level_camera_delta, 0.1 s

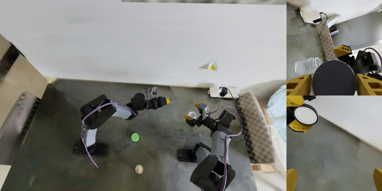R 283 779 322, -65 28 71, 73 -4 68, 87. L 143 766 374, 98 3 17, 8 -96 -28, 48. Camera 930, 0 88 48, 100 0 0

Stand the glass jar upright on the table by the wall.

R515519481496502503501 L493485498525514509489
